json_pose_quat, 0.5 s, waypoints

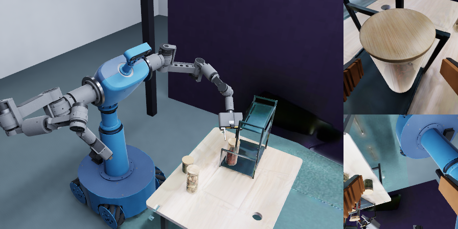R 415 -355 324, -18 47 -86, -97 4 22, 68. L 726 299 161, 52 -63 -57, -77 -64 -1, 68. Base. Camera 1314 -963 1249, -52 64 -56, 77 64 0
{"right": {"position": [0.415, -0.355, 0.324], "rotation": [0.095, -0.649, 0.715, 0.242], "gripper": 0.068}, "left": {"position": [0.726, 0.299, 0.161], "rotation": [0.194, 0.802, -0.380, 0.419], "gripper": 0.068}, "base": [0.000, 0.000, 0.000]}

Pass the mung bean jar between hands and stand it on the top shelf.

{"right": {"position": [0.462, -0.238, 0.264], "rotation": [0.051, -0.247, 0.869, 0.426]}, "left": {"position": [0.612, 0.296, 0.181], "rotation": [0.288, 0.687, -0.564, 0.356]}}
